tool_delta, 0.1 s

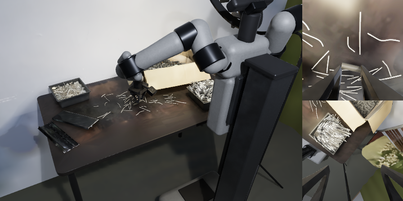R 416 366 1193, -15 95 27, 36 -20 91, 89. L -67 774 1092, 2 100 1, -57 2 -82, 31. Camera 814, 0 58 81, 100 0 0

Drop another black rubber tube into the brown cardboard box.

L491493442502496489496
